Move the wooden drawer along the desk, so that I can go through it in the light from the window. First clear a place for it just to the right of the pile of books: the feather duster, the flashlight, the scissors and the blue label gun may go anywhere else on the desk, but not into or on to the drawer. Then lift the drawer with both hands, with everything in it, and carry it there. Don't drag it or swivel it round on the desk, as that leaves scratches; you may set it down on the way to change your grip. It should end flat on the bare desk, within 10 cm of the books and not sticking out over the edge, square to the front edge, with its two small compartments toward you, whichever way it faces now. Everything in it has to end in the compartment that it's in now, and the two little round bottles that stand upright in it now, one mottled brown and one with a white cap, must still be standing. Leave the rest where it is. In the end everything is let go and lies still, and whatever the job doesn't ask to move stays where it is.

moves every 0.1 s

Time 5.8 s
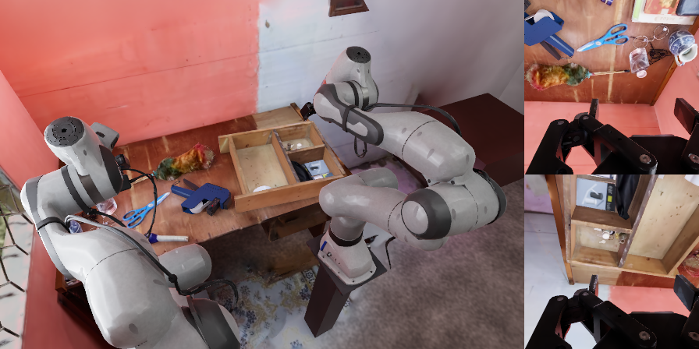C547 R550681487481590540410501456087e602633348 L388673406476587544410498456087e469634278

L499508504499495499500
L499517509497489498500
L497531518495480498500
L495538522494475497500
L495545526494471495500
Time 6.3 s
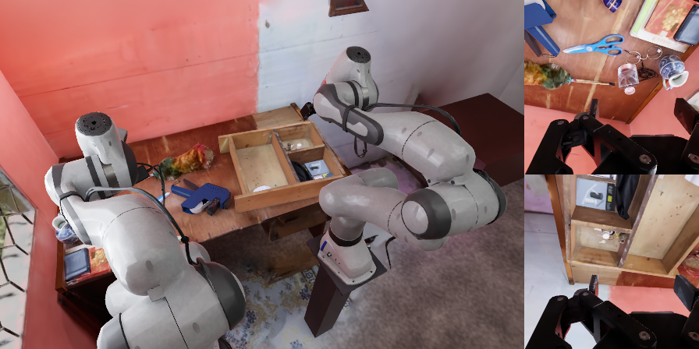C547 R550681487481590540410501456087e602633348 L388688412470591529429498430087e470624292

L495546527495469494500
L496546529495469494500
L496546529496469493500
L495546529497469492495
L495547529498469492495
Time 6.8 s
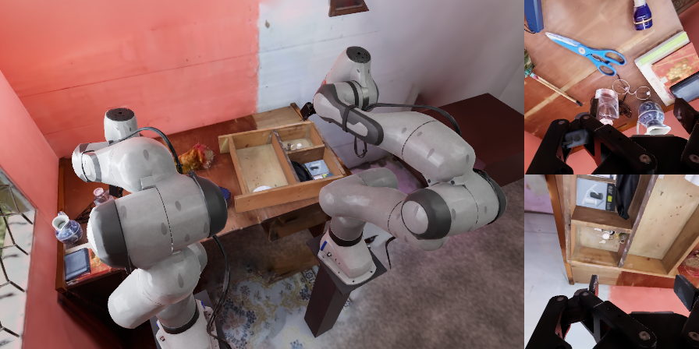C547 R550681487481590540410501456087e602633348 L386714426474597504480499402084e459609326

L496547529499469492495
L496547529500469493500
L495547529501469493500
L495548529502470493500
L495548529503470493500
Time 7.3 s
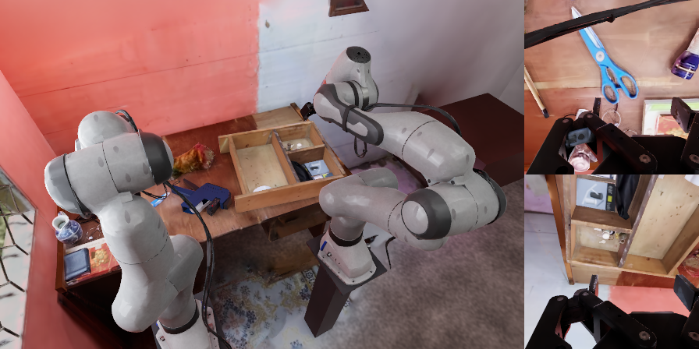C547 R550681487481590540410501456087e602633348 L385739440490599495539499408081e431609352

L496547529504470493500
L496543525504474494500
L496539521504479496500
L498532514503486499500
L499527509502493500500
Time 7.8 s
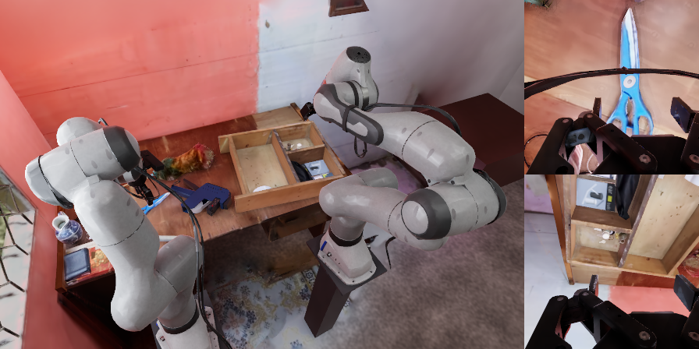C547 R550681487481590540410501456087e602633348 L384761450500600500571500429081e411619366

L499522503
L498520501
L499517501
L499515502
L498510501
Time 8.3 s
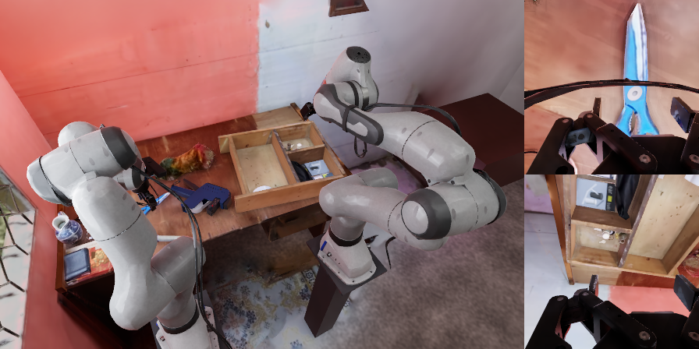C547 R550681487481590540410501456087e602633348 L384770451500600500572500430081e407623370

L498507501
L499503501
hold
hold
hold
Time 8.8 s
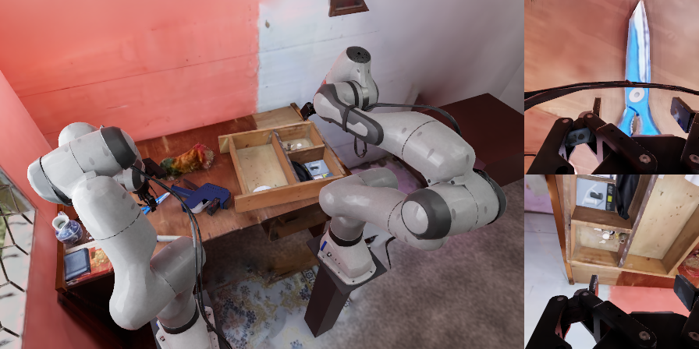C547 R550681487481590540410501456087e602633348 L383771451500600500572500430081e406624371

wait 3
L502502500
L504504499
L504507498
L502507498
L500504499500500500460
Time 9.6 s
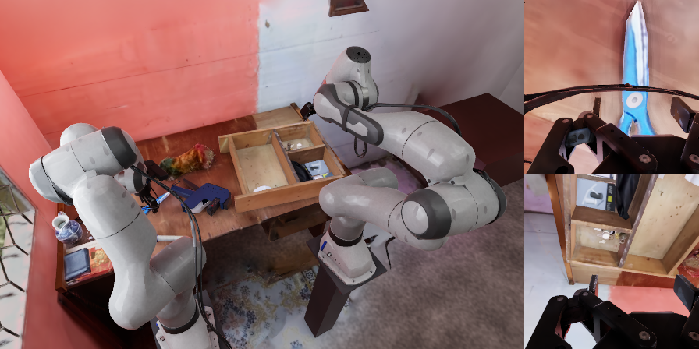C547 R550681487481590540410501456087e602633348 L385773450500600500572500430081e406625372

L500501500500500500460
L500499500500500500460
L500500500500500500460
L500494500500500500460
L500488500500500500460
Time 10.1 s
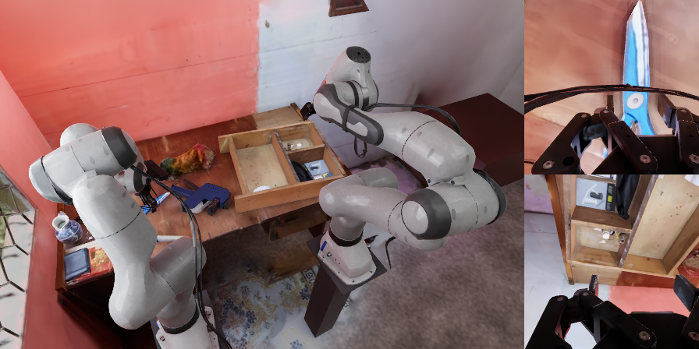C547 R550681487481590540410501456087e602633348 L384773451500600500572500430055e406625372

L500478499499500500460
L501473498499500499460
L501477498
L502483498
L502493498
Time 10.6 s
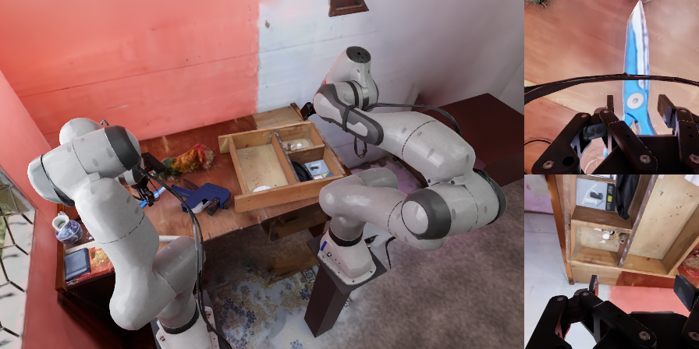C547 R550681487481590540410501456087e602633348 L384763451500600500572500431055e411620368

L502497499
hold
hold
R491505495500498500500 L500488499
R482509491500496501500 L500477499
R467517483499493501500 L499459499
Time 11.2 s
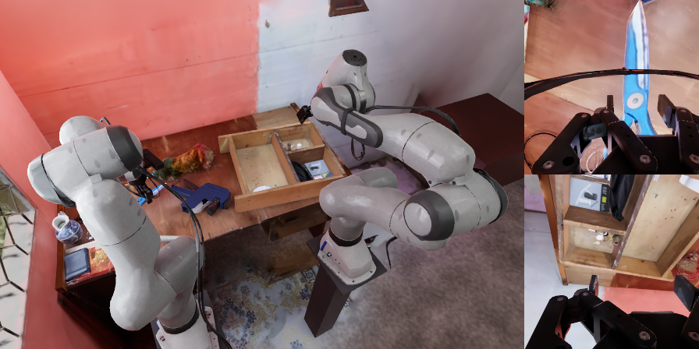C547 R545684484479590538413500451087e604633348 L384756451500600500572500431055e413617365

R459521479499491502500 L501450499
R450526475499490502493 L491452504500502499490
R449527475499490502493 L481459508500503499490
R448528474498489501491 L464478517500505499490
R447527475498489502500 L455490522499507499490
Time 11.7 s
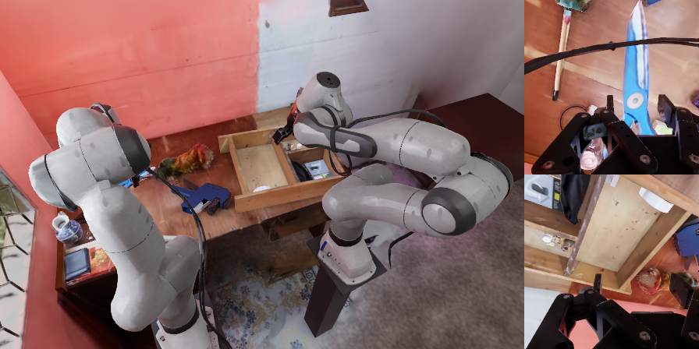C547 R520697471470590531424497435078e611630357 L373736456500600501568501426055e418614360

R447527475498489502494 L446499528499508500490
R448527474498489502500 L443500529499508500490
R448527474498490501494 L443499529499509500490
R447527474498490501500 L444499529499509499490
R446527475498489501494 L443499530500508500490
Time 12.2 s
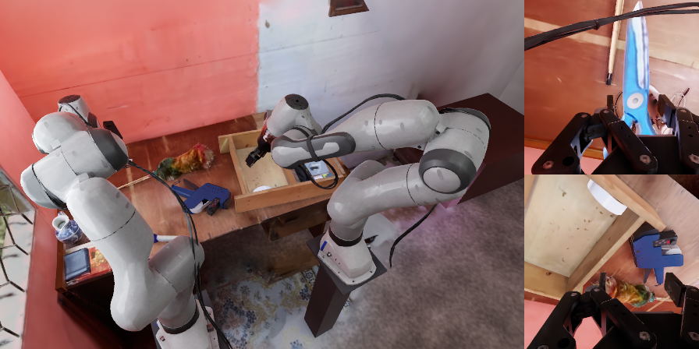C547 R493712457463591521439493421070e605616377 L343737470500600500555500417055e400630372

R447526475498489502500 L443499530499508500490
R447527475498489502494 L448501528499508500490
R447527474498489501500 L451505527499508499490
R447527474497489501493 L463518520500506500490
R447526475497489501500 L473528514499504500490
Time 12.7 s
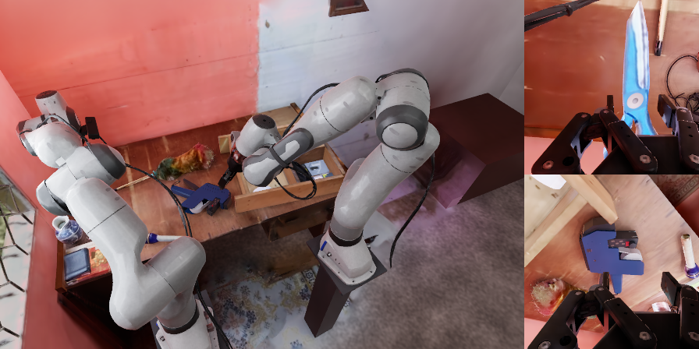C547 R465726442459591509458489410062e579606399 L319743483500600500544500410055e388654385

R448526475497489501494 L489541508
R447527475498489501500 L495547503
R446527475498489501494 L498549500
R447527475497489500500 L498546500
R447526475497489500493 L499535501
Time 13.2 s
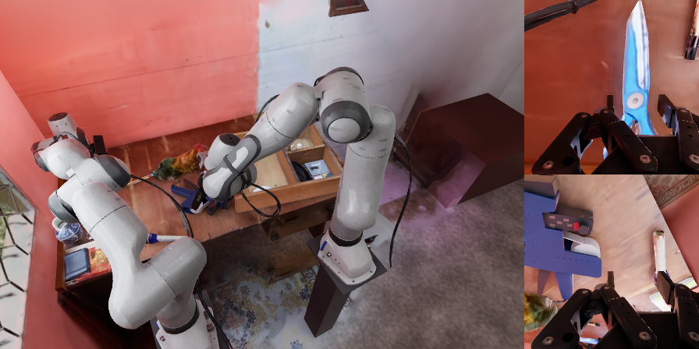C547 R438741428458591496477485404053e548611407 L318768483501600499543499410055e385669390

R447526475497489500500 L499526502
R448528475498489500494 L499513501
R448528475497489500500 L499506501
R454525478497491500500 L499501501500500500524
R461523481498492500500 L500501501500500500524
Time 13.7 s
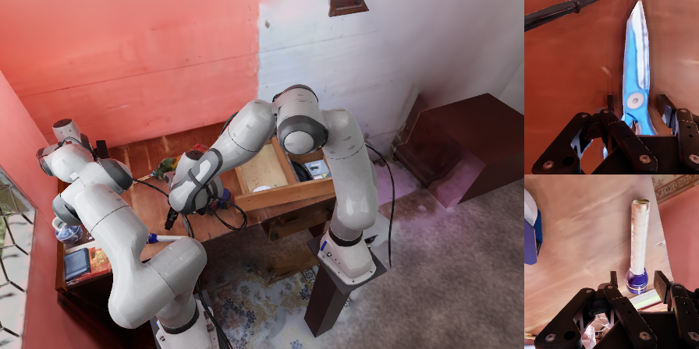C547 R413755415460590484496481402047e525625411 L317774484500600499543499410058e385673391

R476520487499495500500 L500501500500500500524
R485517490499497500500 L500500500500500500518
R494515495 L500500500500500500510
R497514497
R499514498
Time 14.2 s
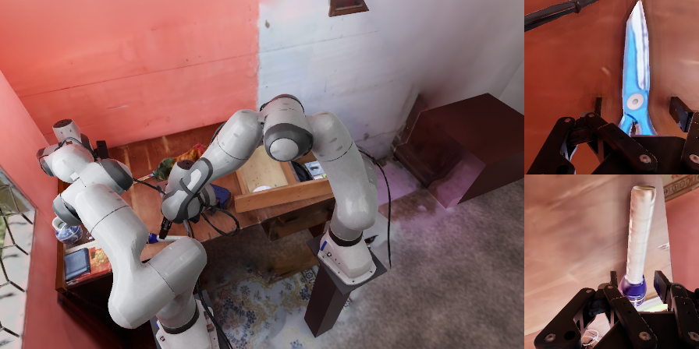C547 R408764412461590482500481402047e517632412 L317774484500600499543499410079e385673391

R499512497
R498508497
R499506498
R499503499
hold
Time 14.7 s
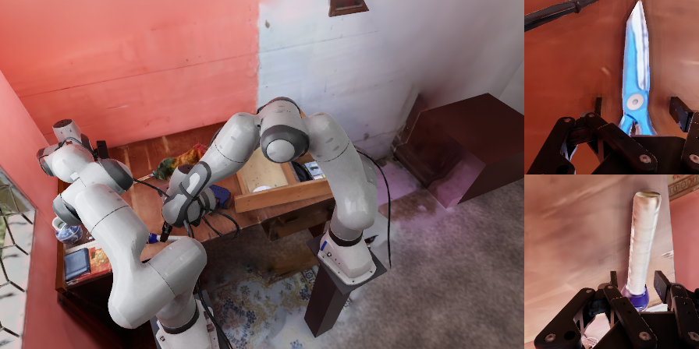C547 R408767411461590482500481402047e515634413 L317774484500600499543499410079e385673391

hold
hold
hold
R500503498500495500500 L500490500
R500506496500490500500 L500481500
R499508497500493500500 L507467499501500500493
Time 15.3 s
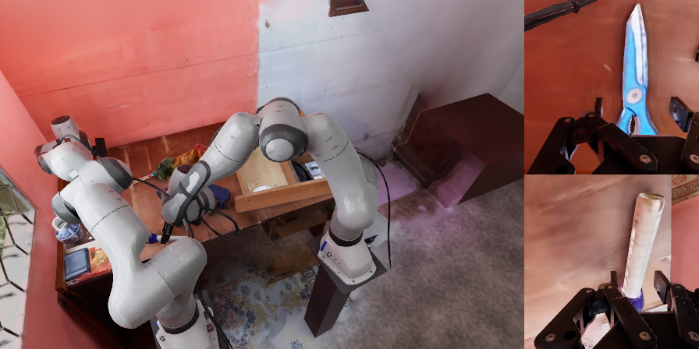C547 R408769410462590479508481402047e515635414 L317768484500600500543500410078e386669390

R499508499500497500500 L513462499501500500493
R500505497500499500460 L524460499502500501478
R500501498500500500460 L531460501503501502484
R499499501500500500460 L536466501504501502470
R500499500500500500465 L535469500504500501479
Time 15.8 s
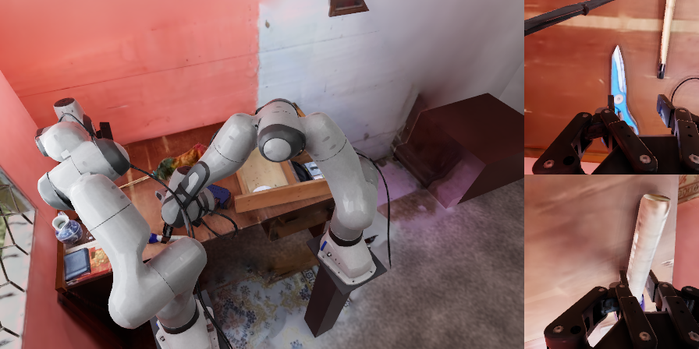C547 R408771409462590479510481402025e514636415 L331747485498600504542505409049e392647385

R501494500500500500474 L526478500503500501478
R501488500500500499477 L519484500502500501488
R501478500500500499477 L508494500501500500493
R501474500500499499477 L503500500
R502478499 L500503501
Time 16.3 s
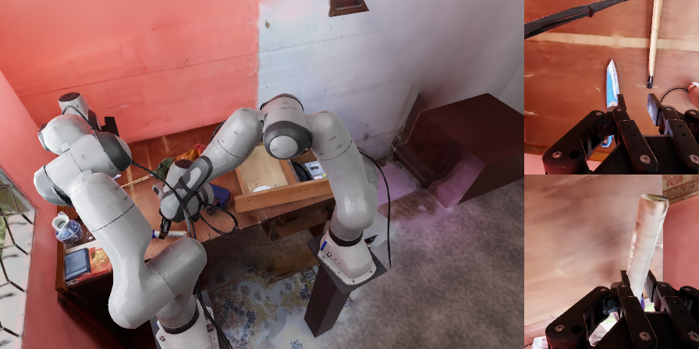C547 R407762409463590478510480402023e518632414 L338741485497600507542507410032e396639381

R502485500 L500501501
R502494501
R501498500
hold
hold
R503498511
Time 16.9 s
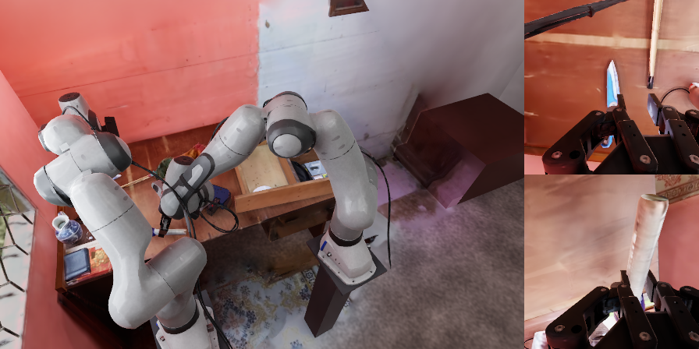C547 R408759410463590478510480402023e520630414 L338741485497600507542507410032e396639381

R505496522500501500490
R510493541500502500490
R513490550
R515489557500502500490
R515489559499502500490
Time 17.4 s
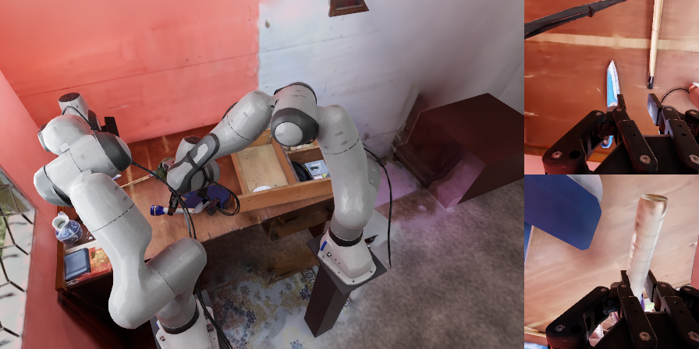C547 R413755435462590480506481402023e525627421 L338741485497600507542507410032e397639381

R515490560499502500490 L509505500501500501500
R515489561499502500490 L518509501
R513488561500502500490 L534517499503500502500
R514489560500502500490 L541520499504500503500
R514490561500502500490 L548525497505500503500
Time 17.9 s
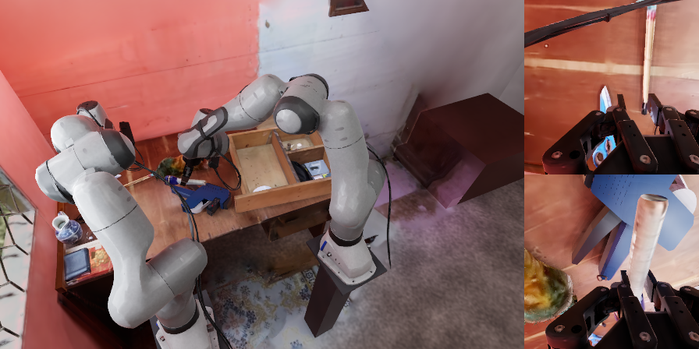C547 R421750468461590482501481402023e530627431 L353749486495599512541513410032e401635381

R514491562499502500490 L548526498505500503500
R513491562499502500490 L538522499504500503500
R512490561500502500490 L529519499503500502500
R512490562 L513514499
R512490561500502499490 L505513500
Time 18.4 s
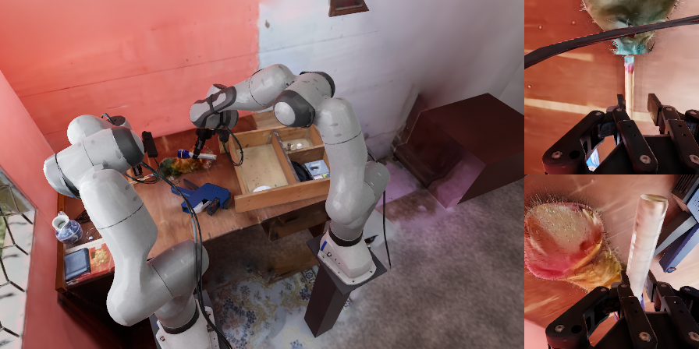C547 R429745502460590484497481402023e533631442 L369760486493598518540519410032e406633382

R513491563 L499512501
R513491563499502500490 L498512502
R512490562499502500490 L497510502
R512490563500502500490 L497510502
R511491561500502499490 L499508502
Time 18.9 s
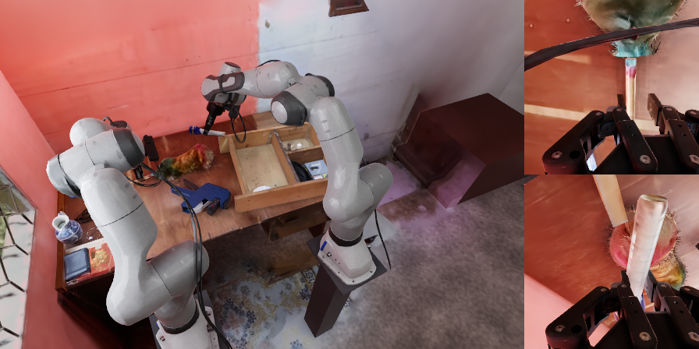C547 R437740536459590486492481402023e534642455 L369765487493598518540519410032e404636385

R511492561499502499490 L499506501
R510504551 L498502501
R507514541499501500490 L498500500
R502533522
R499543511
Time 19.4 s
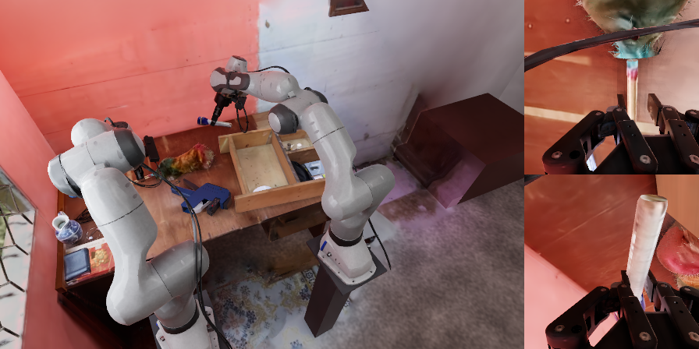C547 R442748556459590486489480403023e533663467 L368766487493598518540519410032e404637385

R498549503
R498548502
R499538501
R499528501
R499514501
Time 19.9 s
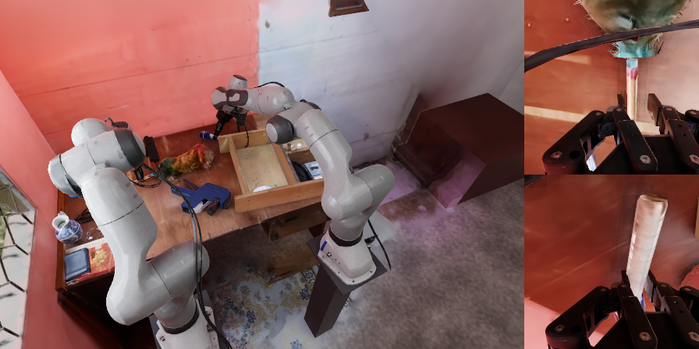C547 R442769557460590486489480403023e531675470 L368767487493598517540519410032e404637386

R499507501
R499502501501500501521
R499501500500500500522
R499500500500500500522
R499500500500500500514
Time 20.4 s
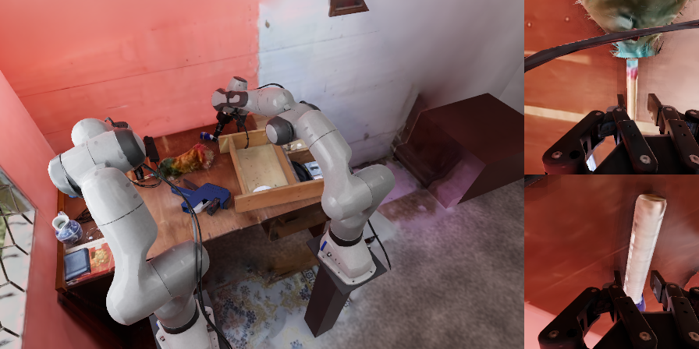C547 R442771557459590486489480403042e531676470 L368767487492598517540519410032e404637386

R500500500500500500505
hold
hold
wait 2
R501489500 L499505501
R503479501500502500500 L499510503501499500500
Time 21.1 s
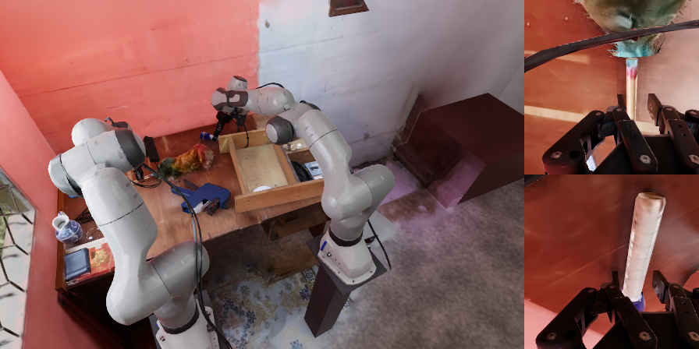C547 R442768557459590487489481403044e532673469 L368767487492598517541519411032e404637386

R510463494500506498500 L499514504
R516457486501510497500 L498515505
R524453474501515496500 L498508503500499500468
R529454467501518496500 L499502503500499501468
R529466468501517496500 L500501501500500500470
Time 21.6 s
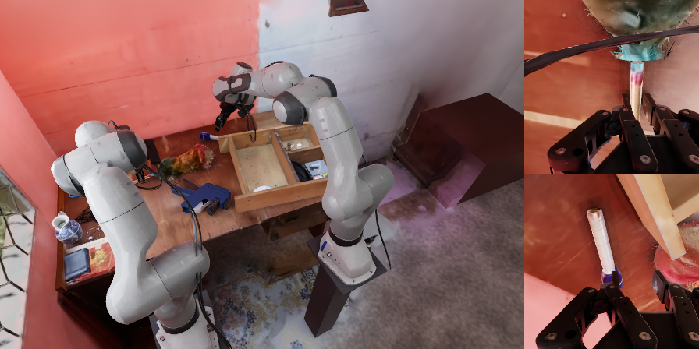C547 R452745548462592497465483408044e537643458 L368772488492598518542519411016e404640388

R524476472501515496500 L500501500500500500479
R514494481500510497500 L499495500500500500488
R509502489500506498500 L500489500
R505504497500503499500 L501478500
R503501500 L501472499
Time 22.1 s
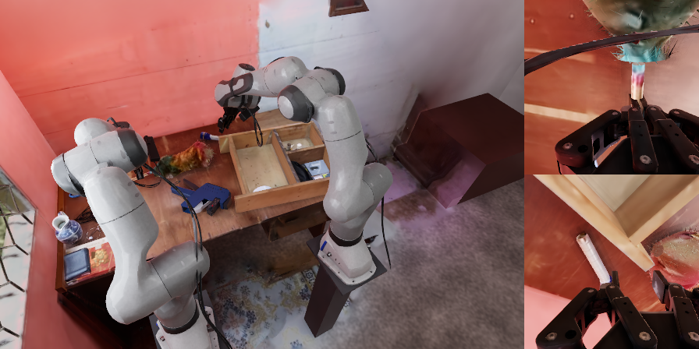C547 R457742541465594502452484414044e539632449 L367766489491598517542520411004e405637387

R501498500 L502471499
R502499500 L501473499
R503500500 L502480500
L501485499
L501494499
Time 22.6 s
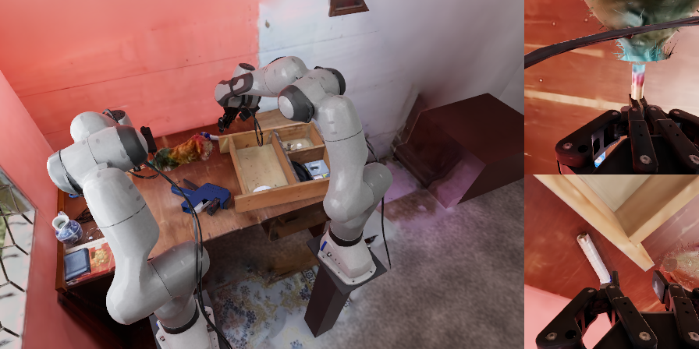C547 R457741540466594502452485414044e539631449 L367754488491598517542520411004e408631382

hold
hold
hold
hold
L500489501
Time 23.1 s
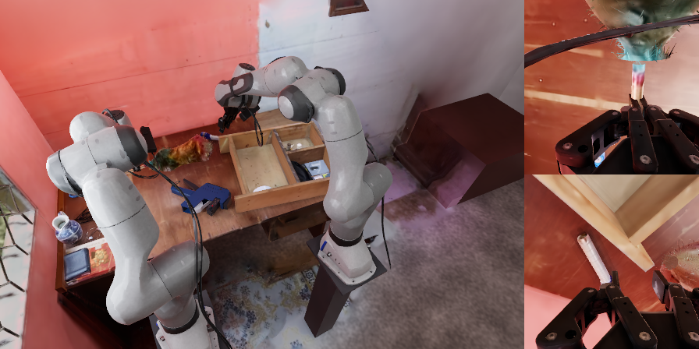C547 R457741540466594502452485414044e539631449 L367754488491598518542520411004e408631382

L500478501
L494467506
L489465511
R499496495500503500500 L477476526500499499496
R499492490500505499500 L468486535
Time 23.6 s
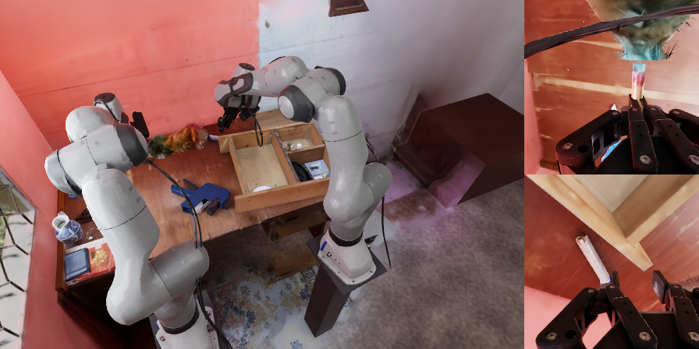C547 R457740539466594503450484415044e539630447 L361739496492598519542520412004e408632382

R499493474500512497500 L460498544499498500496
R499498462500519495500 L458502547
R497507446500524493500 L466510542499499500496
R496512438499528493500 L471519533
R498515436498529493500 L482534519
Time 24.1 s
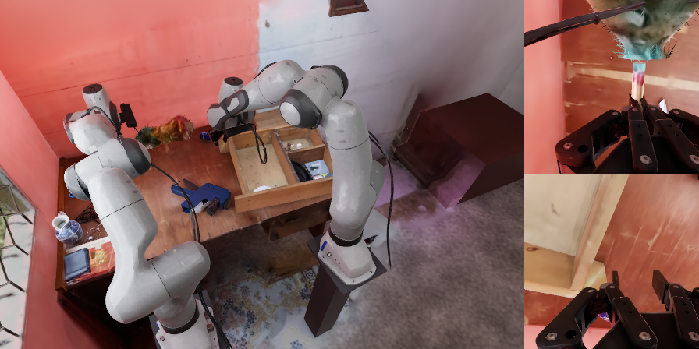C547 R455742513477597511418487444044e538622432 L343746515492598518544520413004e400656397

R498514439498528493500 L491543511500499501496
R500507466500516496500 L499526504
R498507465499517496500 L498525502
R500511454496526496500 L499532500
R494514431495528495500 L500541501
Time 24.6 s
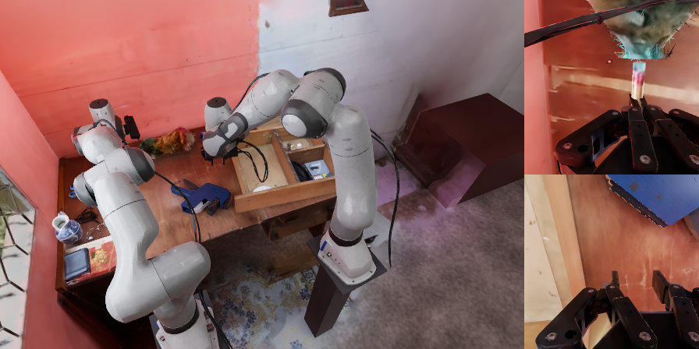C547 R453748486491599511401493485044e536619420 L342765516491598518545519413004e399669400

R492513431496528496500 L500535504
R499513441495529496500 L499512501
R497513440495529497500 L499504500
R495513442495525499500 L500503499499500500528
R495514449495522499500 L500502500499500500528
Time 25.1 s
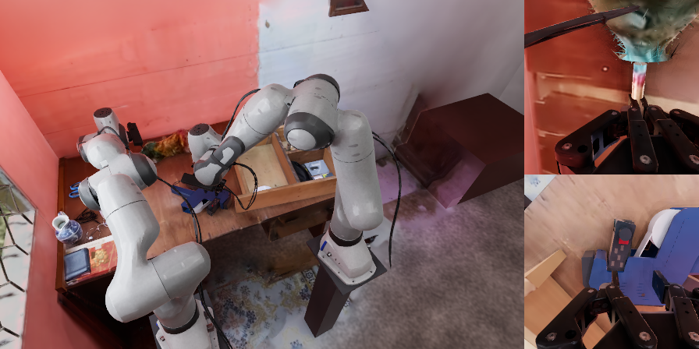C547 R451756453500600503407499536044e534618410 L342772517492598518545520413009e399675402

R497513468496516500500 L500500500499500500527
R497513479498510500500 L500500501499500501518
R498513492500505500500 L500500500500500501510
R498514498 L500501500
R498513501
